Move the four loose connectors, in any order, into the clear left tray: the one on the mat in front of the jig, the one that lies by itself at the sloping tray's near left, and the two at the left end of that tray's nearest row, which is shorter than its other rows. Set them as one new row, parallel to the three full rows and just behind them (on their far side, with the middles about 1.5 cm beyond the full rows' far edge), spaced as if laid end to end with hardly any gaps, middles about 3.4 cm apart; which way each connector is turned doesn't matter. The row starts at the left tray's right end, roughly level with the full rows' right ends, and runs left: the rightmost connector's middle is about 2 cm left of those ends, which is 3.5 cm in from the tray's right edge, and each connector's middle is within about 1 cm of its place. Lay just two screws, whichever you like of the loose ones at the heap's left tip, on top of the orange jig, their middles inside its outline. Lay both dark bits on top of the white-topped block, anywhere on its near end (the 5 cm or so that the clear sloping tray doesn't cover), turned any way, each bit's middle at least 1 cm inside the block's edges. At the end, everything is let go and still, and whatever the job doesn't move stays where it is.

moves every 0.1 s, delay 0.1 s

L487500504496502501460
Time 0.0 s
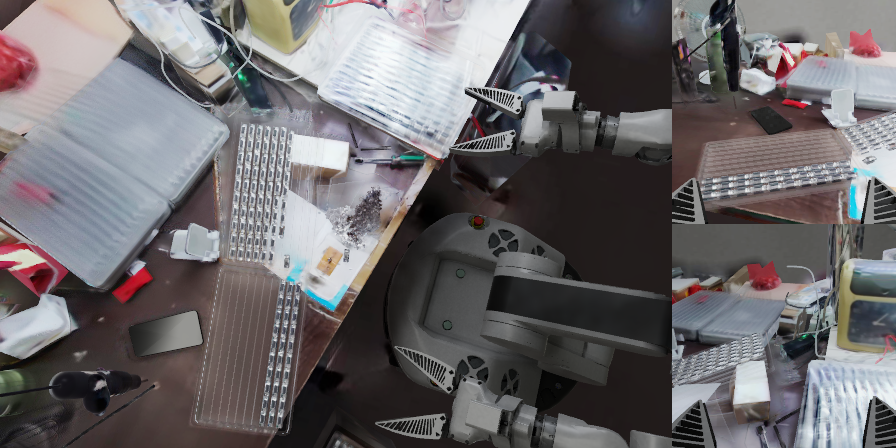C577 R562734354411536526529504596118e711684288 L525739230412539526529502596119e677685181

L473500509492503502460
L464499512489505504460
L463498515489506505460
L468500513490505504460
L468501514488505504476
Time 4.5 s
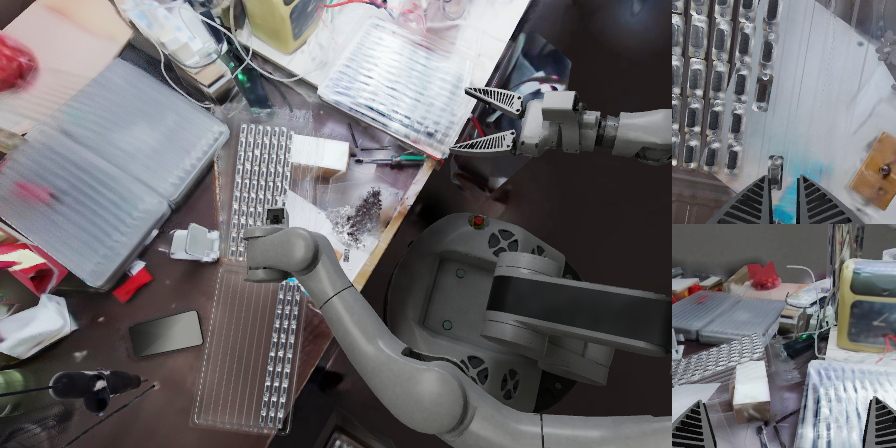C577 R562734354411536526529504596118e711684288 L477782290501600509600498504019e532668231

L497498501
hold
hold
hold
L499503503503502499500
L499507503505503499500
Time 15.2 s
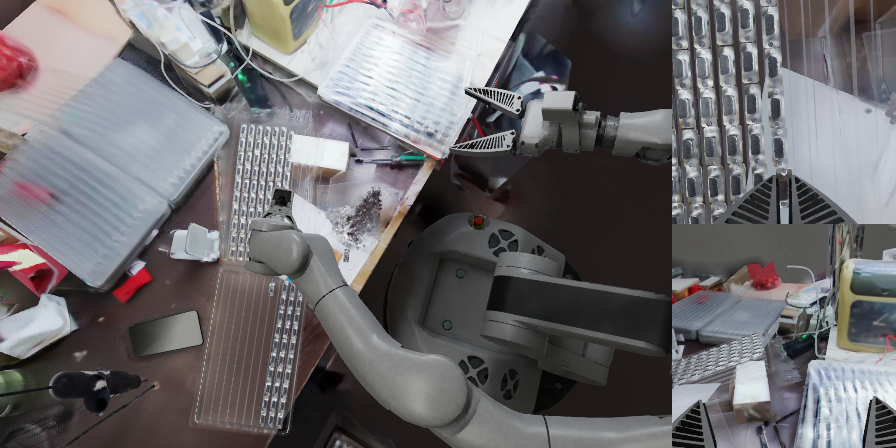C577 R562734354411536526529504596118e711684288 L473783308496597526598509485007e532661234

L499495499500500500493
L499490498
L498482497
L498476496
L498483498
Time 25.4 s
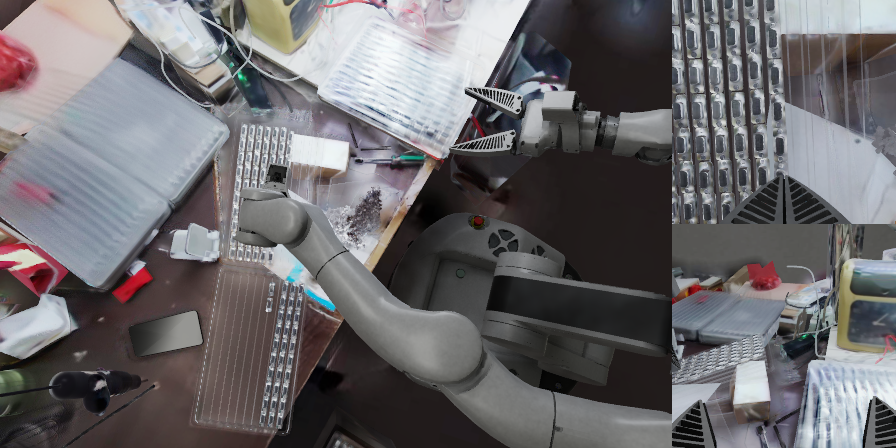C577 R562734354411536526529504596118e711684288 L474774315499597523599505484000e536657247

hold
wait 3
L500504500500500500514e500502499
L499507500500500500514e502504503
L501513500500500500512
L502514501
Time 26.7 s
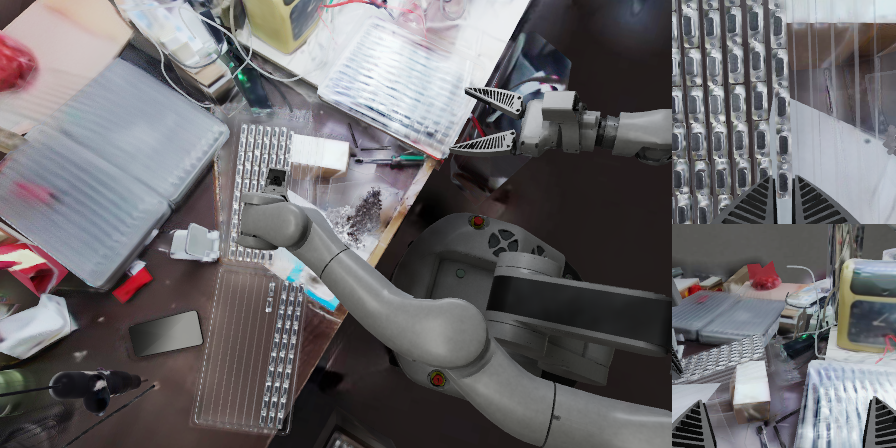C577 R562734354411536526529504596118e711684288 L474780314499597523599504485012e539660252

L498501503
L499503502
L501505502
L502505501
L501504501
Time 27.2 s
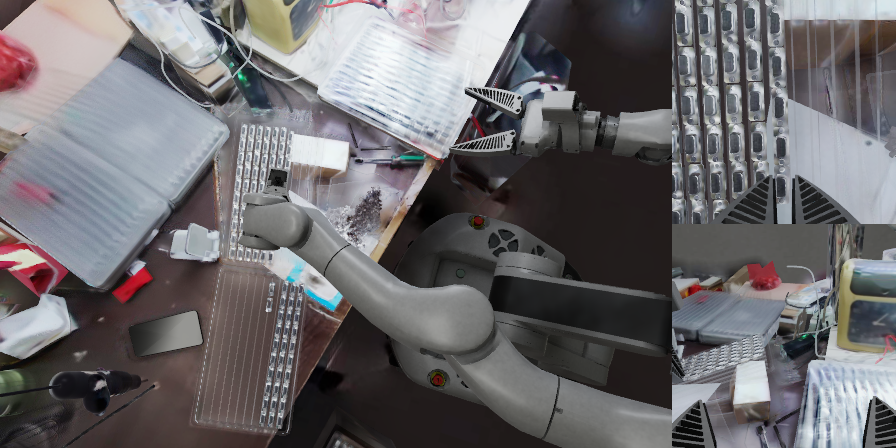C577 R562734354411536526529504596118e711684288 L474780315499597523599505485012e541661255

L500503500
L500502500
hold
hold
hold
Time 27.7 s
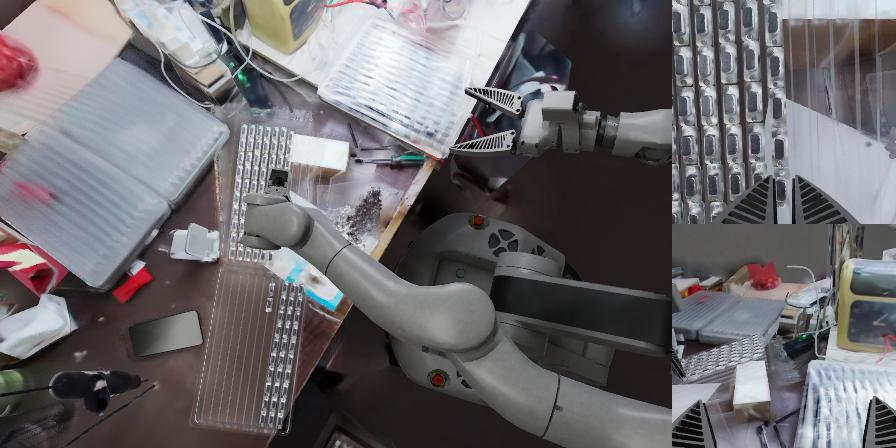C577 R562734354411536526529504596118e711684288 L474781315498597523599505485012e542661256

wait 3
L500500500500500500494
L500500500500500500494
L500500500500500500490
L500501500500500500491
L500500500500500500493
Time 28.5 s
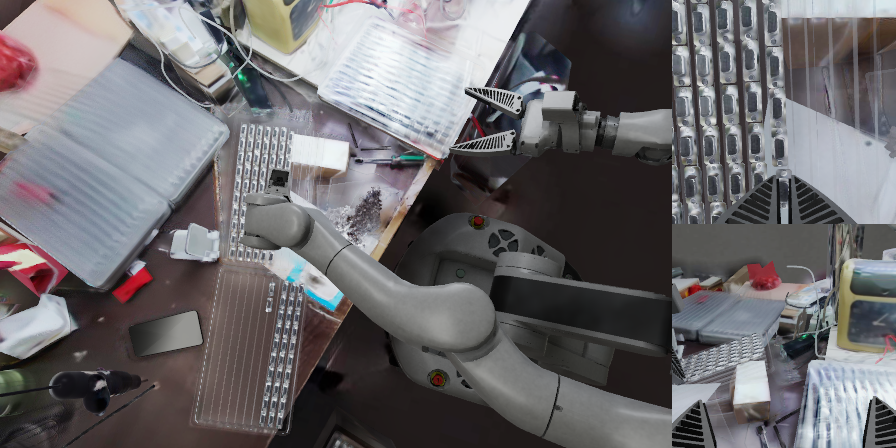C577 R562734354411536526529504596118e711684288 L474781315498597523599505485006e542661256

L500500500500500500493
L499495499500500500493
L499490498
L500482498
L500476497
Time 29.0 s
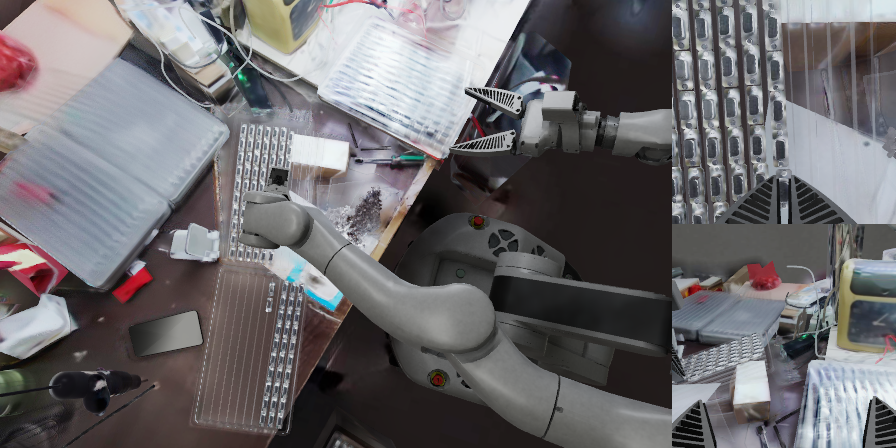C577 R562734354411536526529504596118e711684288 L474779316499597523599505484006e541660255

L497483493
L496493494
L499499498
hold
hold
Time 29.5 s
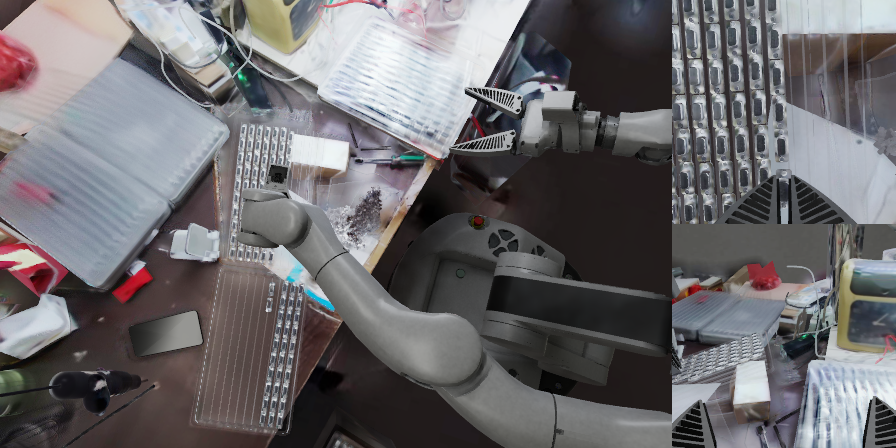C577 R562734354411536526529504596118e711684288 L474774315498597523599505484006e536656246

hold
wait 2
L498498487499500500493
L496496474497500500493
L493496464496499501493
L493496462495498501493
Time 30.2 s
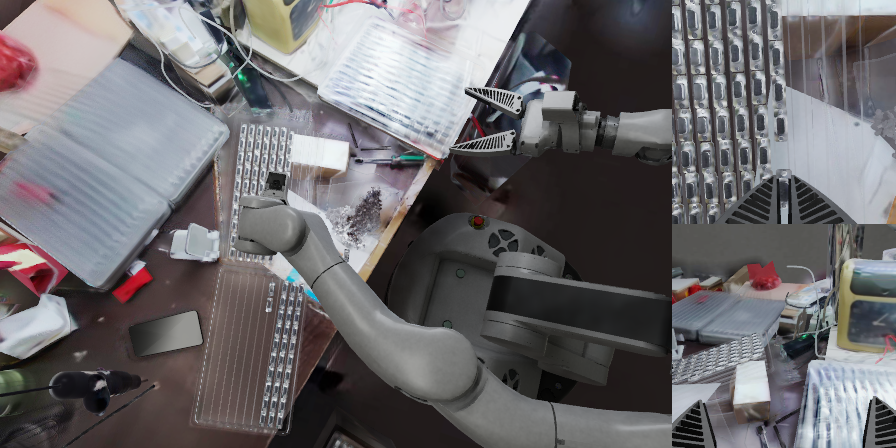C577 R562734354411536526529504596118e711684288 L473773309498598521599505484006e534655241

L493497463495498500493
L494498464495499500493
L494500462495499501493
L494501462495499501493
L492502461495499501493
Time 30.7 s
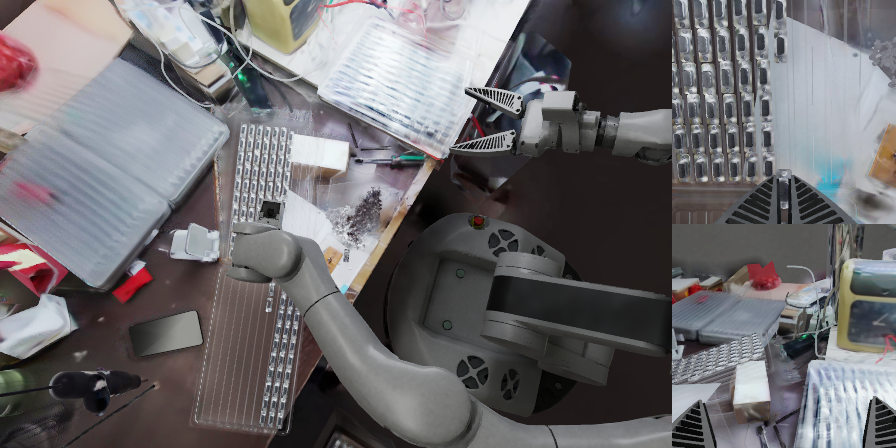C577 R562734354411536526529504596118e711684288 L470773289497599512599505486006e530652229

L493503462495499501493
L494504463495499501493
L494507463496499501493
L494509463497499501493
L494510465497500501493
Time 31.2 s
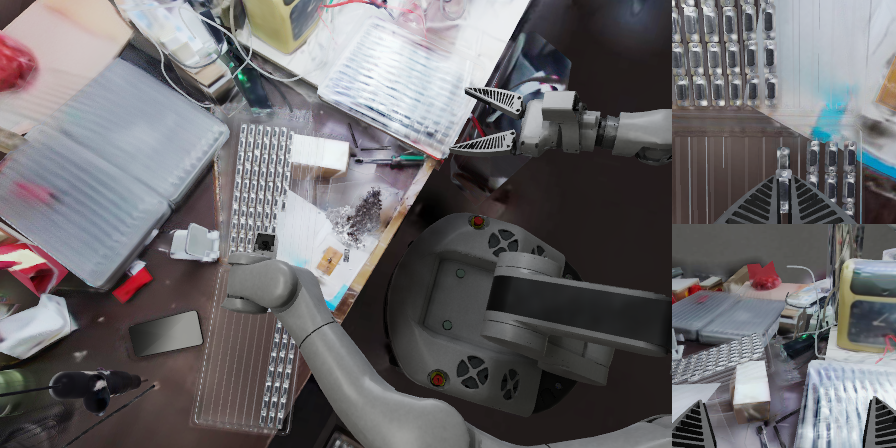C577 R562734354411536526529504596118e711684288 L467776271495600504599505488006e529652221

L497507479
L498510486
L498513488
L499514486
L498512488
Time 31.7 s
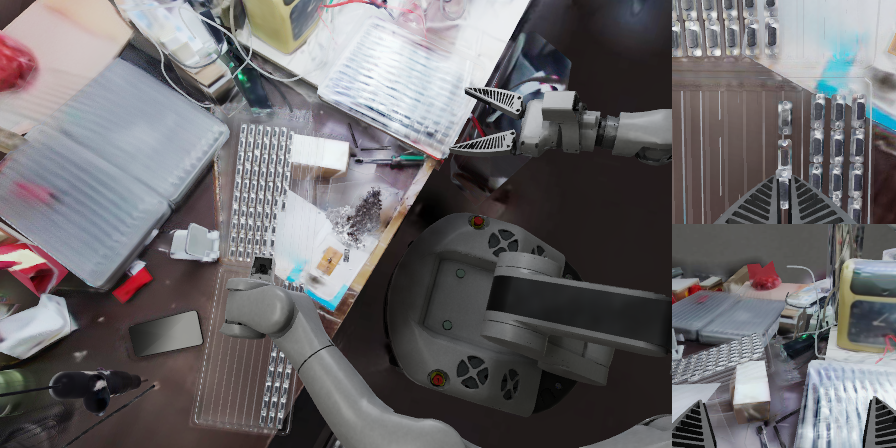C577 R562734354411536526529504596118e711684288 L466780263495600503599505488006e529653217

L498510491
L499507494
L500507497
L500507498
L500507499
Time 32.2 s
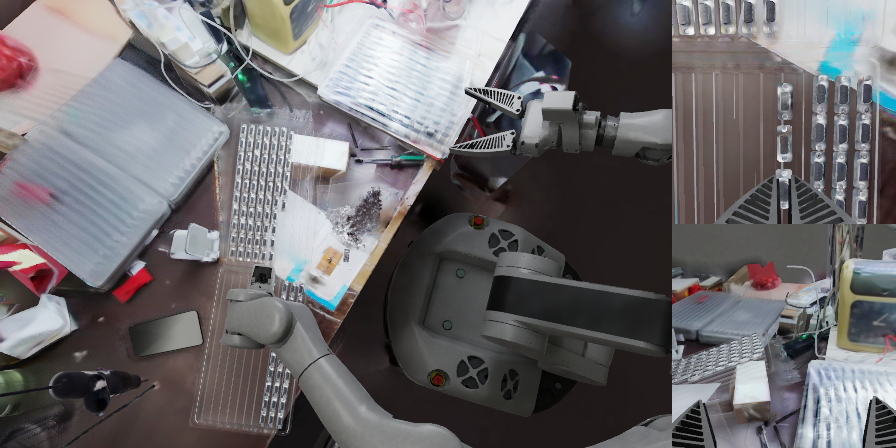C577 R562734354411536526529504596118e711684288 L466783260495600503599505488006e529655215

L500507500
L500507501
L500507501
L499504501
L500502501
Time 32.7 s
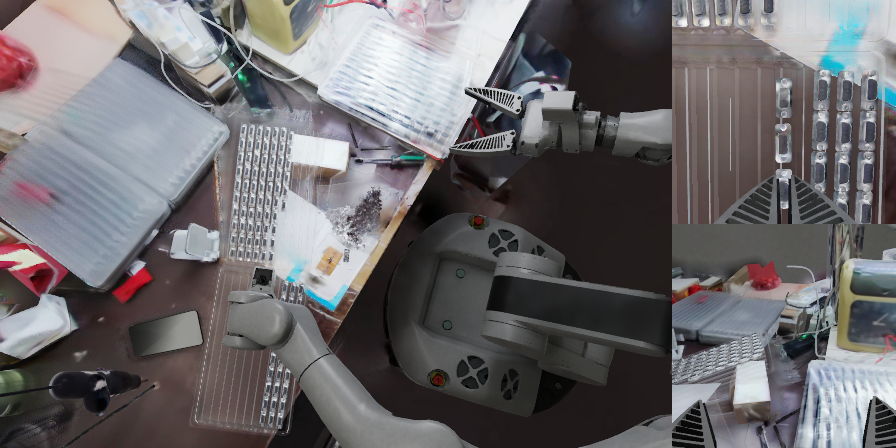C577 R562734354411536526529504596118e711684288 L466786260495600503599505488006e529656216

L500501501500501500514
Le500497504
hold
L498498503500500500492
L500500502500500500491
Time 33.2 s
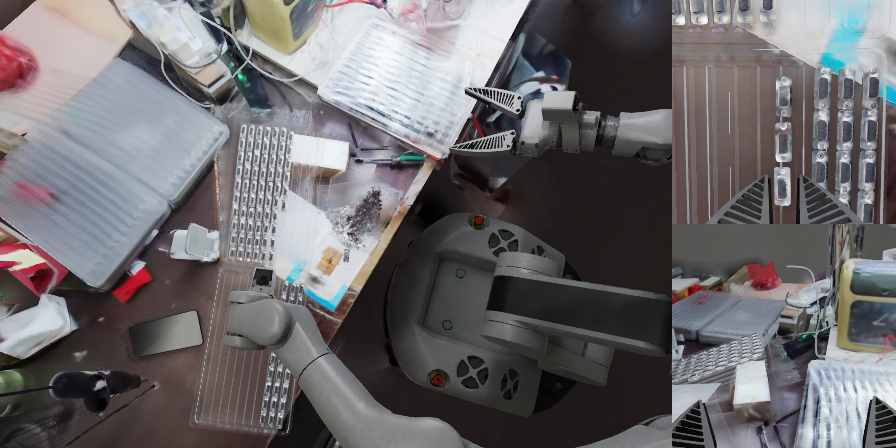C577 R562734354411536526529504596118e711684288 L465786260495600503599505488015e529656217

L502501500500500500495
hold
L500501498
hold
hold
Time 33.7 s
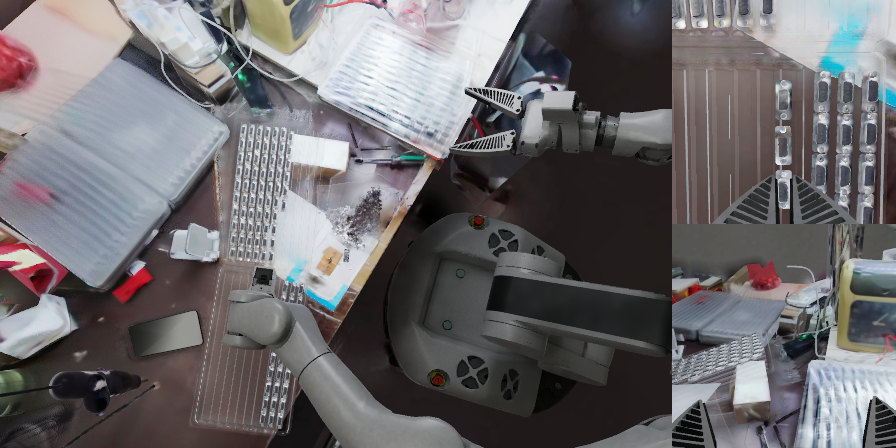C577 R562734354411536526529504596118e711684288 L466786260495600503599505488009e529655217

hold
L501492501
L503485502
L513483509
L524487516
L523490517
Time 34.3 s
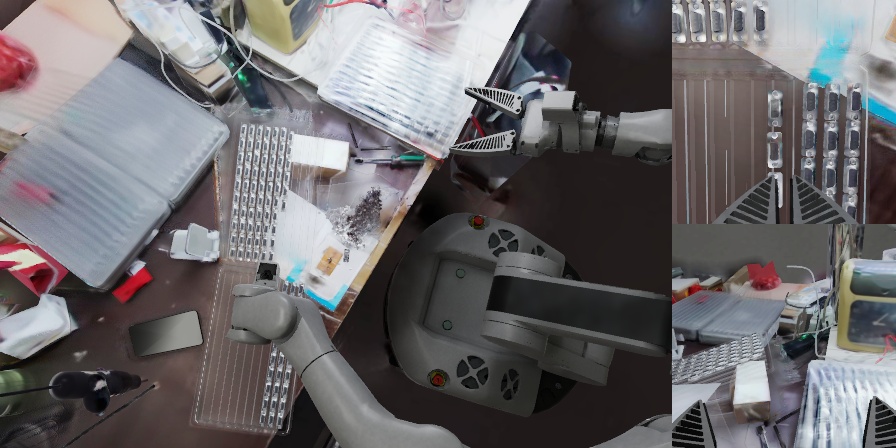C577 R562734354411536526529504596118e711684288 L471781264495600503599505488009e529653215

L523492518501500501510
L526494520501500501510
L529496520501500500506
L529497521
L530499521501499501500
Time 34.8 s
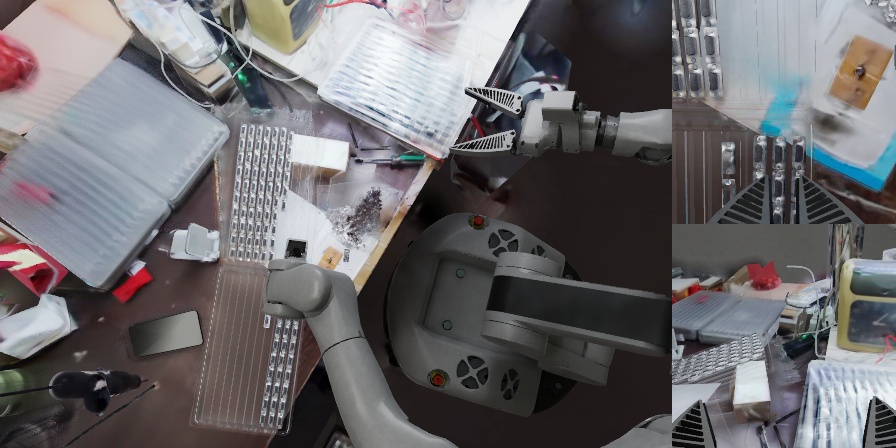C577 R562734354411536526529504596118e711684288 L483778274494600504599506489018e529651213

L531500522e500510500
L533502521
L533504521
L532504522501500500500
L529505520
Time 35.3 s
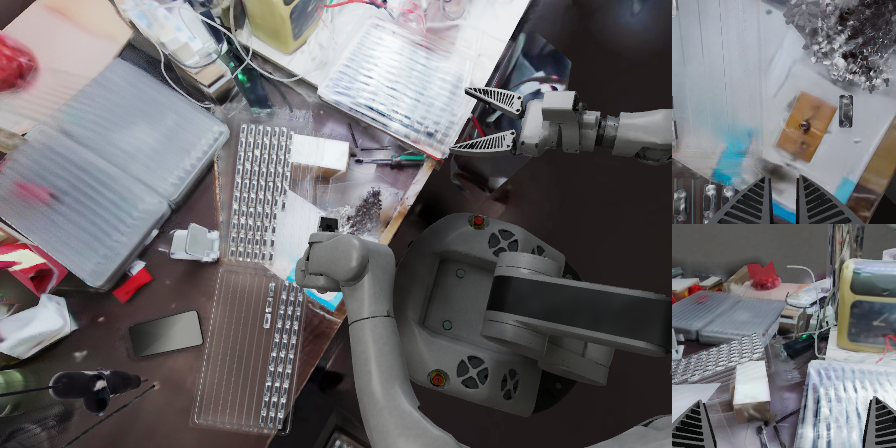C577 R562734354411536526529504596118e711684288 L496778284492600505599508490018e529655214

L526508515
L522507513
L518505511e500502509
L515504509e500498508
L506503508
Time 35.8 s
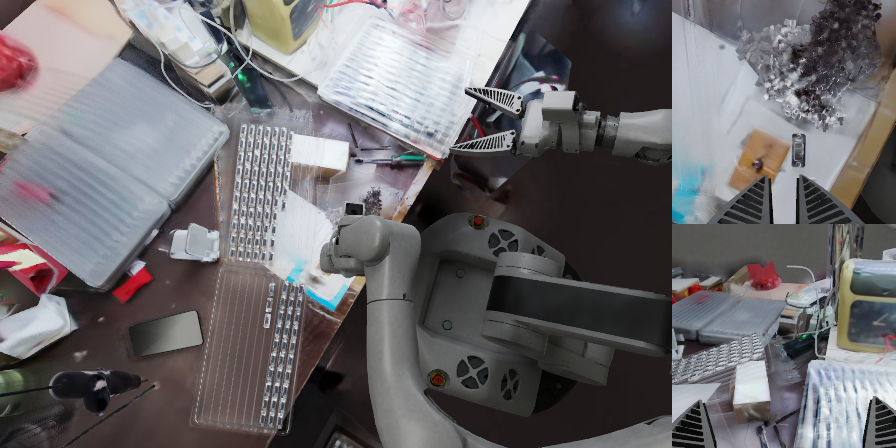C577 R562734354411536526529504596118e711684288 L507780290493600506599508490018e530660218

L504504506
L505505504
L505505503e500494504
L504505503e499491505
L499501507
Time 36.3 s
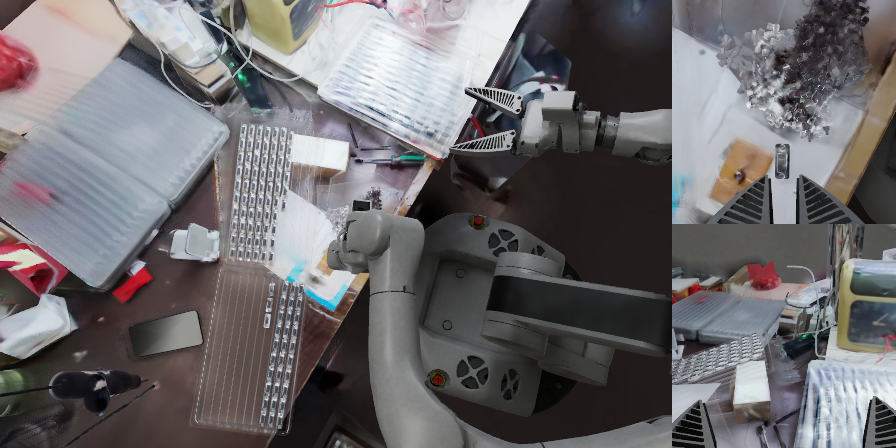C577 R562734354411536526529504596118e711684288 L510783292493600505599507490018e530660220

L501501506
L503503504
L502502503e500492503
L501501502e499491503
L496496505
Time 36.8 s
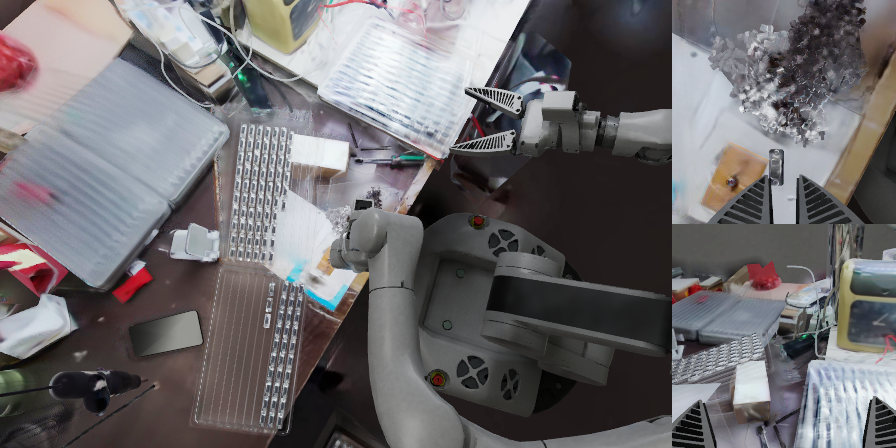C577 R562734354411536526529504596118e711684288 L511784292493600505599507490018e530658222

L498498504
L500500503
hold
hold
hold
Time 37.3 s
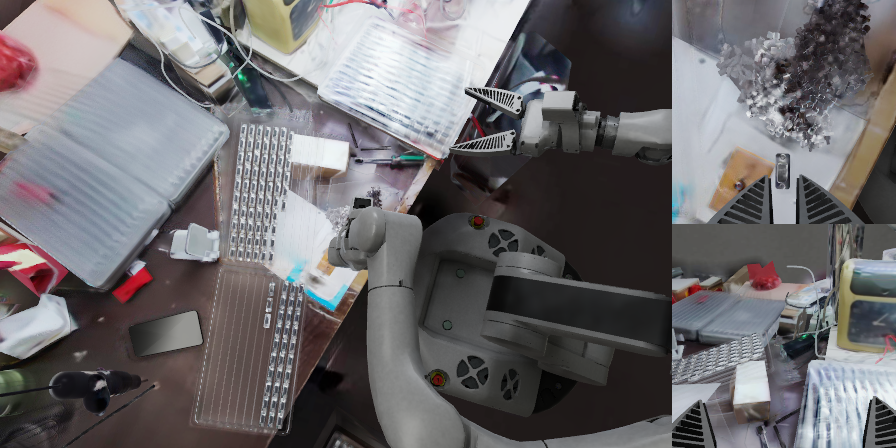C577 R562734354411536526529504596118e711684288 L510783293492600506599508490018e530657222

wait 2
L500503501502500502500
L500506502503501503500
L503509500503502502500
L501508500503502503500e499496492
L499506499502501502500e499491498
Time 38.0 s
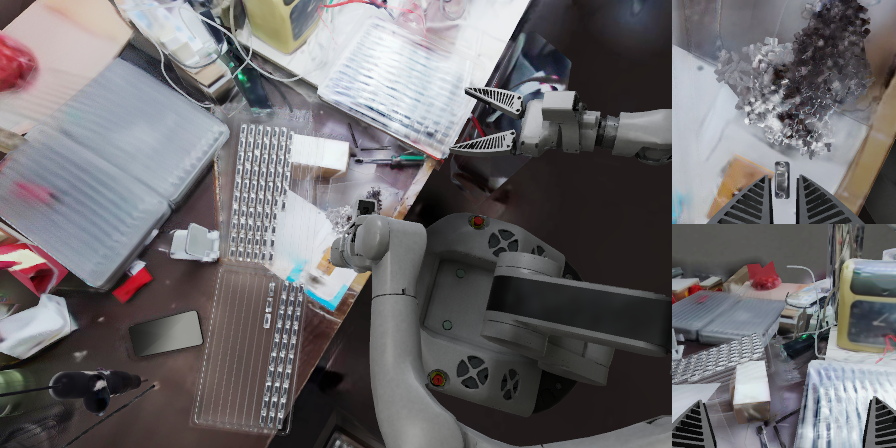C577 R562734354411536526529504596118e711684288 L510786294489599510599512488018e530659220

L496501502
L496500502
L498502500
L499501500500500500491e500489505
L499501500500500500491e499486507
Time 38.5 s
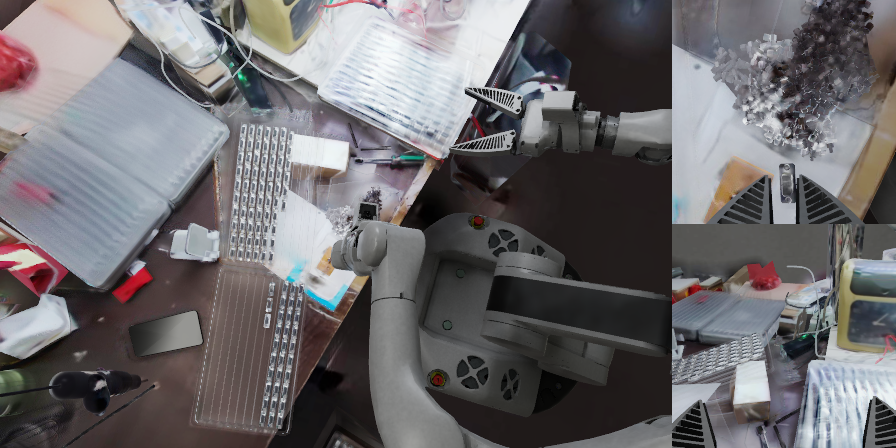C577 R562734354411536526529504596118e711684288 L510788294488599511598513488016e529657220

L498497502501500500493
L497497502
L500500498500500500489
L500501498499500500489e500488507
L500496499499500500490e500484507
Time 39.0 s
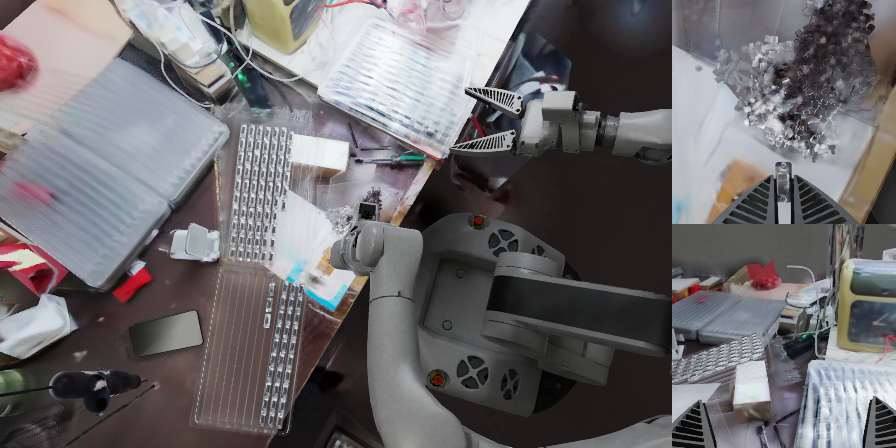C577 R562734354411536526529504596118e711684288 L510788294489599511598513488010e529654221

L496487503
L496480502
L498476500
L498483499
L499494498e501488501
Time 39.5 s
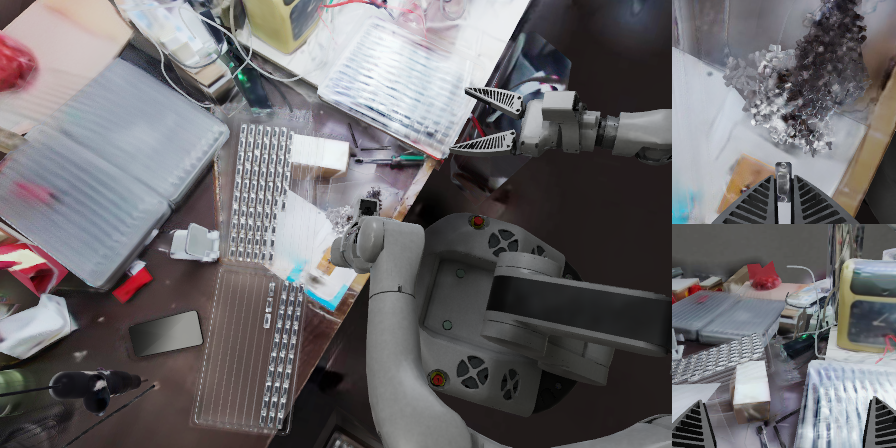C577 R562734354411536526529504596118e711684288 L509781295488599511598513487010e529648222

L500499498e501492502
L497497503
L498498502
L498499501
hold
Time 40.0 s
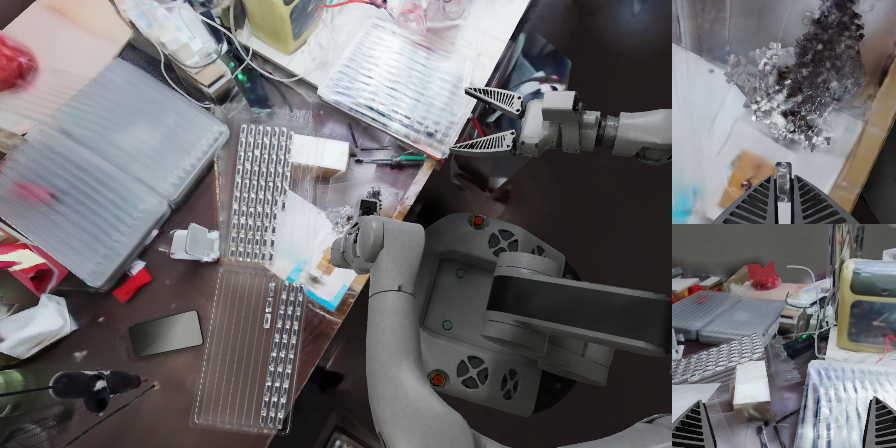C577 R562734354411536526529504596118e711684288 L509780294488599511598513488010e529646222

hold
hold
hold
L492494492
L484488484
L476484478500499499490
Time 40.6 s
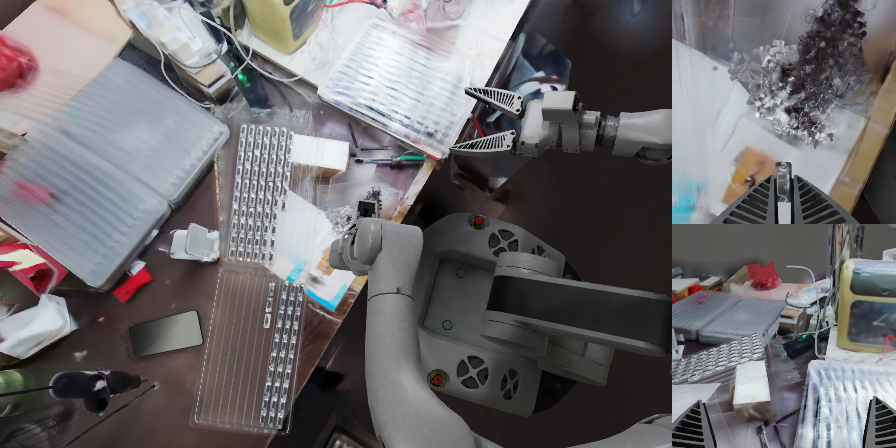C577 R562734354411536526529504596118e711684288 L507778291489599511598513488010e530644220

L474484476
L472484477500500499490
L472487477
L471488476500499499490
L472490475
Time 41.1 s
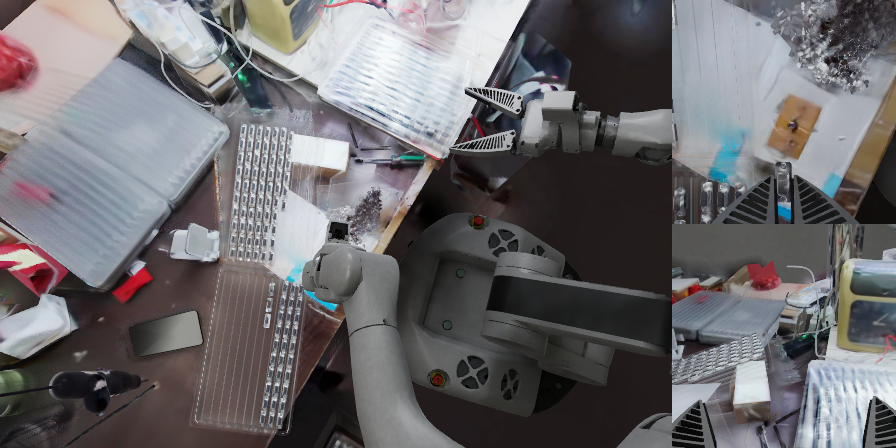C577 R562734354411536526529504596118e711684288 L496773280491599510599510487010e530637214

L471491475500500499490
L471494474
L471495475500500499490
L472498475500499498490
L472500474
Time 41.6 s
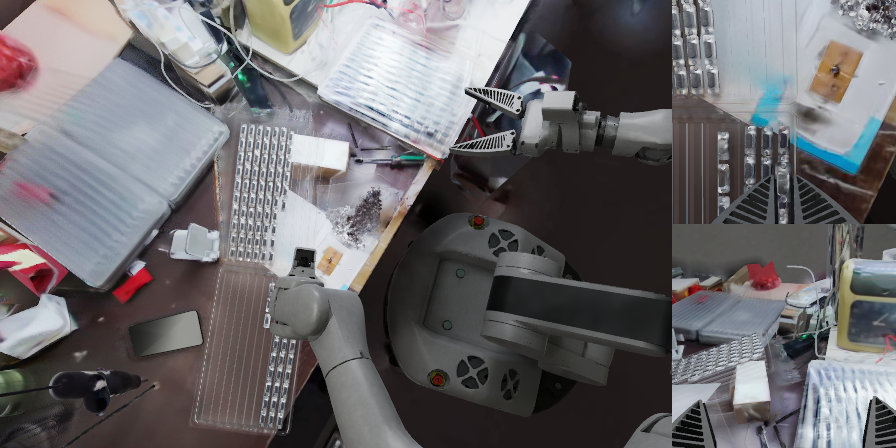C577 R562734354411536526529504596118e711684288 L482771267494599509599507488010e531635209

L472502473499500499490
L474508474
L475513476e497518498
L479516477e497520498
L490513484
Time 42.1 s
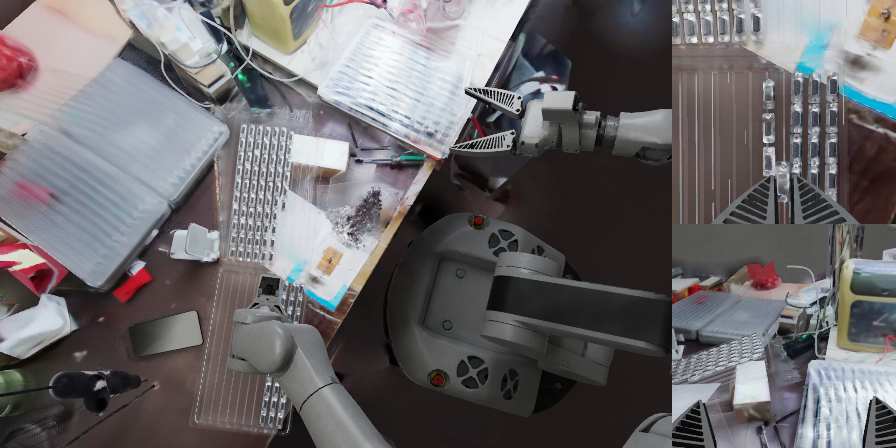C577 R562734354411536526529504596118e711684288 L469773256495599509599506487010e530638209

L495515489
L495517492
L496518492
L497515494
L498513495
